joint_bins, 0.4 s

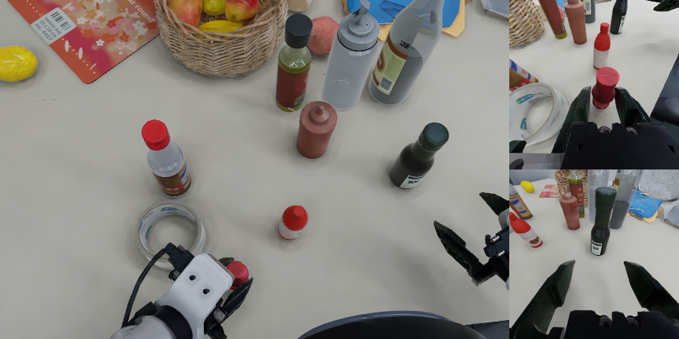R joints -2 -100 55 -22 73 -41 -4, 245 -221 81, 83 35 -43, 39 -92 0, 69. L joints -1 71 -22 -46 -51 24 2, 209 64 60, 54 -65 -53, -77 -64 0, 30. Camera 99 58 668, 37 -4 -93, -12 -99 0

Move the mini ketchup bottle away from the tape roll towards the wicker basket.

128 128 128 128 128 128 128 218 127 128 129 128 128 129 127 70
